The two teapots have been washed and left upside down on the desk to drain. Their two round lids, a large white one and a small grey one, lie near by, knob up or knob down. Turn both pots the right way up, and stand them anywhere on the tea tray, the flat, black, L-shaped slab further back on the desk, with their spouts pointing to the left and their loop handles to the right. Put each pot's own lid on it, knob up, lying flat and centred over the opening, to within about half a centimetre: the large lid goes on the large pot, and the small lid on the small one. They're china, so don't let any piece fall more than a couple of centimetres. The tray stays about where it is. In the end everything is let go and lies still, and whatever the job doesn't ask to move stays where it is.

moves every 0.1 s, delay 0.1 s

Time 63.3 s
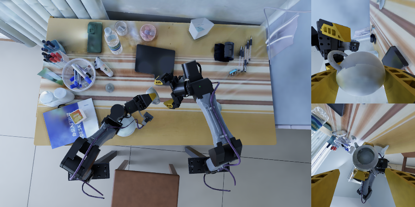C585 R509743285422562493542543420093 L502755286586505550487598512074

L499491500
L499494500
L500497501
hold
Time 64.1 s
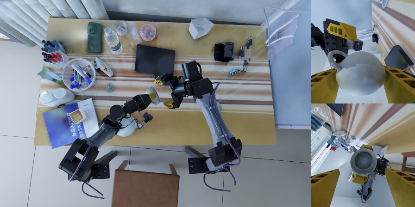C585 R509743285422562492542542420093 L501752286586503550488598514074

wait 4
R496502504502502501500
R492504507503503501500
R484511503502502501500
R478518497
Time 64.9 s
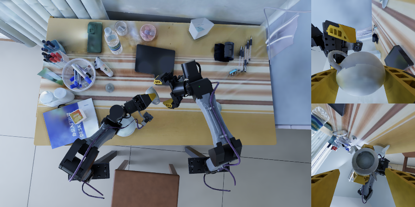C585 R507743286421561493541543420093 L501752286586503550488598514074

R478521494
R481518496501502499500
R487512500502502499500
R491509502503502499500
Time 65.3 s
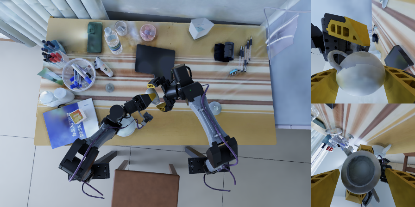C585 R500748282422561490542541419093 L501752286586503550488598514074

R496508502502502499500
R499508502502502499500
R501507503502502499500
R501507502502502499500
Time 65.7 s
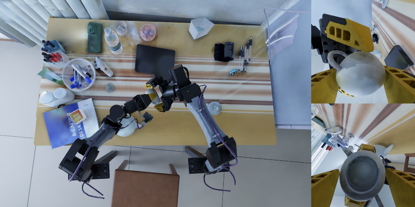C585 R499749282421561490542542419093 L501752286586503550488598514074

R501506502502502498500
R501506502502502498500
R501503502
hold
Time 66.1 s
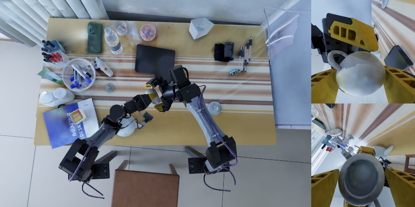C585 R499751282422562491542541419093 L501752286586503550488598514074

R501498501
R500497500
R500496499
R500496499
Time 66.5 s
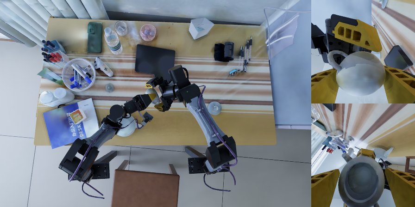C585 R499752283422563492541541419093 L501752286586503550488598514074

R500496499
R500496499
R500496499
R500496499
R500496499500500501460
R501497499500500501460
R501499499500500500460
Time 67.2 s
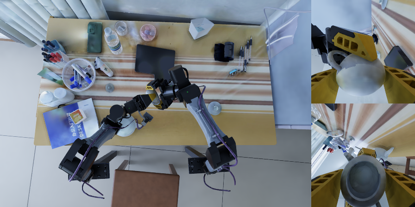C585 R499751283422562493541542419073 L502752285587504549488598514074

R501499498499500500460
R501499498499500500460
R501499498499500500460
R501499498
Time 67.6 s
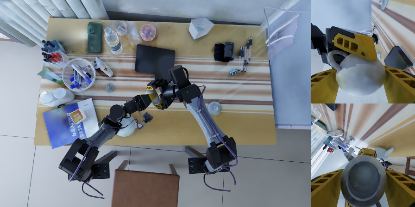C585 R499751283422562493541542419073 L502752285587504549488598514074

R501500498
L500500501500499500521
L500500501500499500521
L500500501500499500519
R499498501
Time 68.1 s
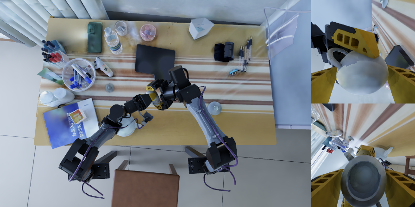C585 R499751282423563492541541418073 L502752286586503550488598514093

R499497502 L500502498
R498497502 L500502498
R499497502 L495504493499502500500
R499497502 L490504488498503500500
R499497502 L471519479488501503500
R499497502 L456532472477498506500
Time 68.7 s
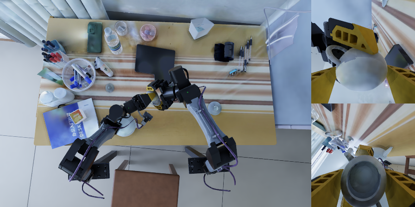C585 R499751282423563492541541418073 L498754285585505552487598512093

R498499506507496501490 L457528464466497507500
R497500510514492501490 L466524460457496507500
R495502517522488500490 L478524458451495508500
R493505524528484499490 L482531459447492510500
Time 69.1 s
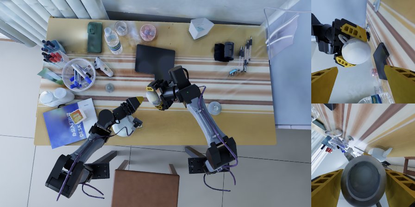C585 R499751282423563493545546423073 L486752277581520554484598487093

R491508532534481498490 L484540461443488514487
R489516537537479496490 L485539463443486517487
R489524539537478494490 L486532462446484520478
R489526539538477493490 L483529460448482522485
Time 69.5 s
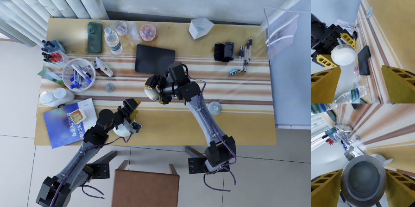C585 R497749289424564499556566450073 L483756270571552547478581445074

R488523539539476492490 L481529458450480525478
R487520539540476492490 L479529456452479528485
R487519540540475492490 L479532456454478532491
R487520540539475491490 L477535456455477536500
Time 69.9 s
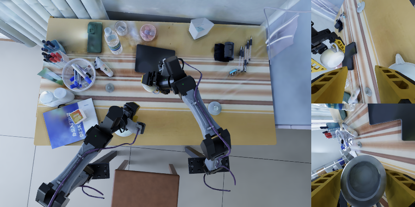C585 R495752297426567506566574488073 L482756264552578535478551417052

R488521542539475490490 L476535456460477540500
R488522541539476489490 L474530457464477542500
R488523540539475488490 L481530461471480542500
R487523540539475487490 L487531466477482540500
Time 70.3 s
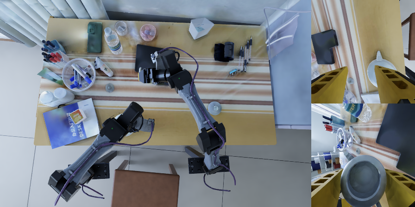C585 R492753306429569512569566528073 L483761258519597516484519403051

R487523541539475487490 L489539469482487535500
R488525541539476486490 L486545471485490530500
R488526542539476485490 L479540474487493524500
R487527544539476485490 L477532477489495518500
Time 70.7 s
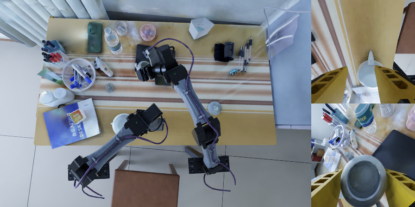C585 R489756315432571520564544563073 L486772253495600506490505401051

R484529547539477486490 L479519480491497513500
R483532547537479487490 L480514480491498511500
R486544539529484489490 L482513480492499510500
R489554530521489490490 L483512480492499510500
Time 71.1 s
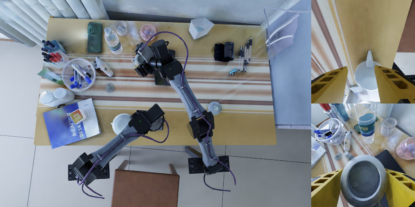C585 R486762325434569528551515585073 L485774253492600505492505400051

R494553519513493492490 L483512481492499510500
R496551513508496494490 L484511481492499509500
R497542510505498495490 L485510482492500509500
R497535510504499496490 L486508485493500508500
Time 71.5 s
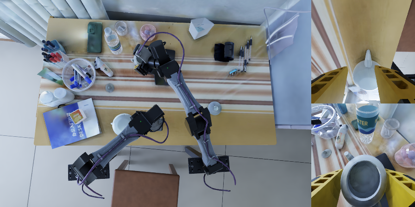C585 R485770327435570529547507588073 L483776251488599502493502400051

R496529510504499497490 L490505490495500506500
R496528509504499497490 L494502494497500503500
R497528509503499497490 L497500497
R497528508503500497490
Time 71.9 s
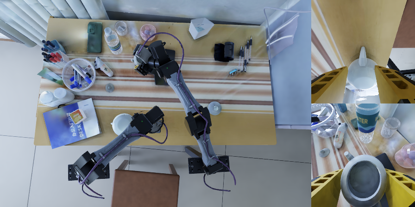C585 R485770328435570530546505589073 L480777249484599498493497400051

R498526506502500497490
R499517504
R499505503
R499498503
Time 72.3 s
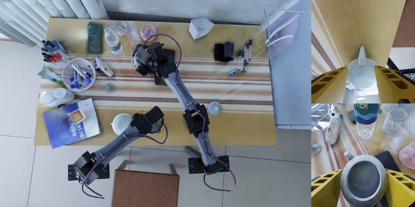C585 R484778329437572530546503589073 L480777248483599498493497400051

R500497501
R500498500
hold
hold
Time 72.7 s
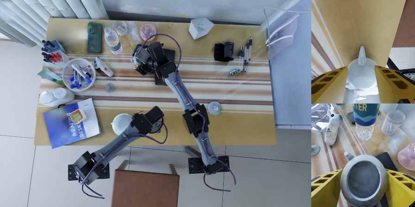C585 R484778329437571531546502589073 L480777248483599498493497400051

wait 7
R501502500 L504506503501500498500
R501504501501500501490 L508513506503500496500
R502509501 L507524505503500497500
R502511501 L507532505503500497500
R502506503501500501490 L506534504502500498500
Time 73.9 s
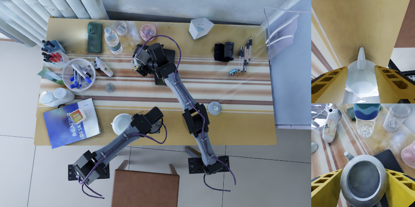C585 R485782328438573530546503589073 L479782248483598498493497400051

R501503504 L507534504
R502503503 L507527504501500498500
R502502502 L507521504
R503503501 L507513504
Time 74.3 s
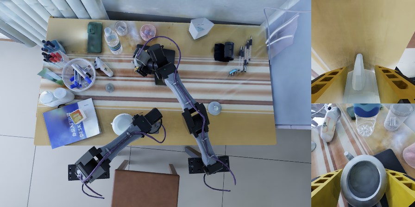C585 R484782329436571531546502589073 L479791247481598497493495400051

R503503500 L507508504
R503503500 L507504504
R503503500 L507503504
R503503499499500500521 L506503503
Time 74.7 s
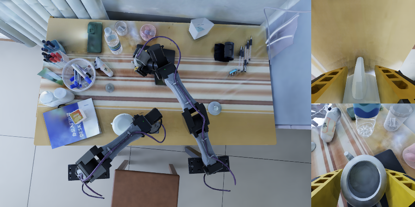C585 R484782329436570531546502589073 L479792247482598497493496400051

R502503498499500500521 L506503503
R502503498499500499519 L505503503
R500497500 L503502502
R500494502 L502501501
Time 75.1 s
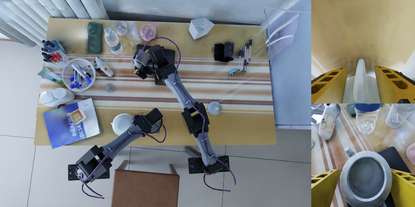C585 R485784328437571530546503589092 L480793248483599498493497400051

R500494502
R502491498499500499500 L501499500500500500460
R504488494496500498500 L500499500500500500460
R499462500501499503500 L500499500500500501468
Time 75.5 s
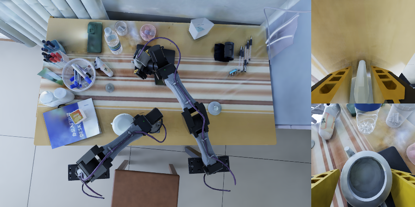C585 R485785327437572529546504589092 L480793248484599499493497400020

R494436508507499507500 L500499500500500500482
R503424497509498513500 L500499500500500500482
R514418482509498517500 L500499500500500500482
R527425464508497521500 L496491496498498502490
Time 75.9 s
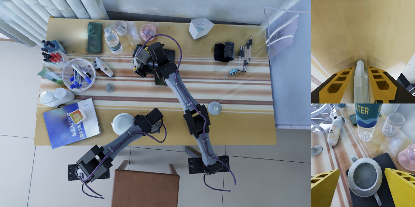C585 R486772325433568531544503590092 L480793248483599499493497400020

R531431461510496524500 L493484491496496503490
R534443454511495526487 L496469495496488500490
R535452449511494526487 L499456500496480497490
R537457443512492526478 L500454507495470494490
